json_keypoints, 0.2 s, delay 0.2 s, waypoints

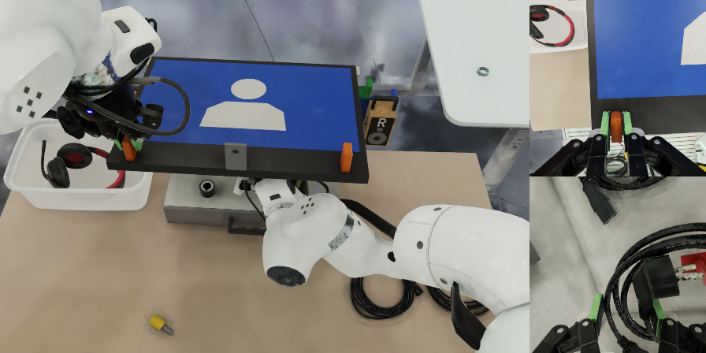R 694 -97 163, 97 -4 -22, 21 -25 95, 51. L 468 160 464, 21 -1 -98, -4 -100 0, 13. Camera 24 -54 1009, 58 2 -82, 3 -100 0
{"right": {"points": [577.1, -92.5, 189.3, 686.7, -88.7, 129.3, 701.2, -106.2, 196.2]}, "left": {"points": [442.8, 161.4, 581.0, 467.4, 143.5, 463.8, 468.8, 177.0, 463.7]}}

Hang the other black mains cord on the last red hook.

{"right": {"points": [609.5, -90.8, 190.7, 722.8, -92.0, 148.2, 729.4, -99.7, 177.3]}, "left": {"points": [443.0, 161.3, 580.6, 467.5, 150.1, 463.3, 468.4, 170.4, 463.3]}}
